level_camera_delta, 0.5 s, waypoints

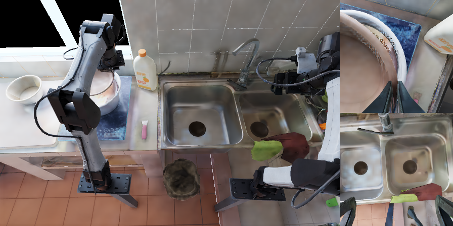R 402 522 417, 2 88 47, 100 -1 -3, 98. L -242 591 573, -16 94 29, 95 7 30, 8. Camera 1011, 0 85 52, 100 1 0

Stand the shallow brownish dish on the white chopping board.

R500500500 L320503426486504495492
